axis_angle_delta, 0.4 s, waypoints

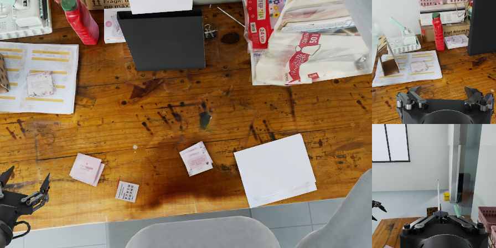R 625 -77 481, 5 96 -27, 100 -5 0, 1. L 297 330 202, 78 -23 -58, -28 -96 -1, 89. Camera 98 -23 1314, 24 -2 -97, -10 -100 0

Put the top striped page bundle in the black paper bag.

right position: 0.1 0.0 -10.1; rotation: -0.31 0.81 -0.49 0.4; gripper: 0.0
